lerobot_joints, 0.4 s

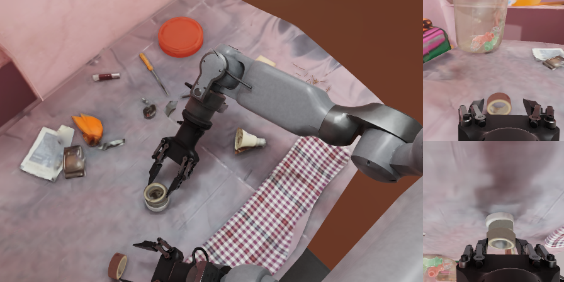R joints -37 78 15 58 159 -7 85, 446 22 48, -14 80 -59, -99 -17 2, 49. L joints 65 -62 30 -104 -40 -8 -85, 357 171 71, 76 42 -49, 48 -88 0, 71. Camera 116 171 968, 33 -31 -89, -69 -73 0
{"right_j1.pos": -36.6, "right_j2.pos": 78.4, "right_j3.pos": 14.9, "right_j4.pos": 57.8, "right_j5.pos": 158.8, "right_j6.pos": -7.5, "right_j7.pos": 84.7, "right_grip.pos": 55, "left_j1.pos": 64.7, "left_j2.pos": -62.1, "left_j3.pos": 29.6, "left_j4.pos": -103.7, "left_j5.pos": -39.7, "left_j6.pos": -8.2, "left_j7.pos": -84.6, "left_grip.pos": 80}

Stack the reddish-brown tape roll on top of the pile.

{"right_j1.pos": -36.6, "right_j2.pos": 78.5, "right_j3.pos": 14.8, "right_j4.pos": 57.7, "right_j5.pos": 158.8, "right_j6.pos": -7.5, "right_j7.pos": 84.7, "right_grip.pos": 7, "left_j1.pos": 68.3, "left_j2.pos": -63.9, "left_j3.pos": 25.6, "left_j4.pos": -103.2, "left_j5.pos": -36.7, "left_j6.pos": -7.8, "left_j7.pos": -82.9, "left_grip.pos": 81}
